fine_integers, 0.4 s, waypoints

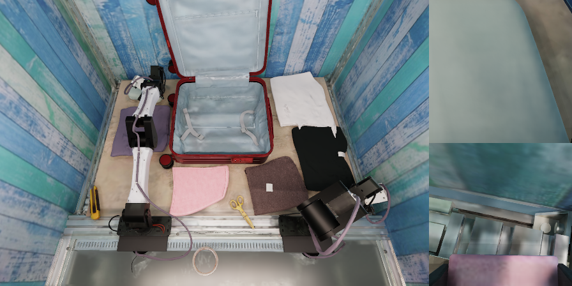R 91 -541 15, 14 -67 -73, -98 -20 0, 58. L 645 392 30, 46 56 -69, 87 -42 25, 83. Camera -170 18 947, 50 2 -87, 0 -100 -2
9094,-54077,1487,19801,-16239,7817,5813,64547,39171,2994,-22200,-15549,-11240,8332

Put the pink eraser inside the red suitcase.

12164,-53022,7946,20715,-15412,8570,4580,62163,38718,8270,-22914,-14827,-10655,5982
